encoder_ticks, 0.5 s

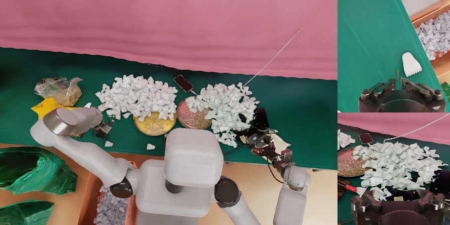R joints -132 52 110 122 50 -33 -53, 300 -448 181, 75 31 -58, 39 -92 1, 88. L joints 84 51 -6 -115 -23 -15 29, 299 433 28, -1 0 -100, -90 44 1, 11. Camera -116 31 1236, 46 2 -89, 8 -100 2
545,2638,3303,3438,2616,1670,1450,88,3004,2630,1977,736,1786,1874,2374,11

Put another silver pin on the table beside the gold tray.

545,2638,3303,3438,2616,1670,1450,88,2915,2680,2004,727,1746,1814,2422,11
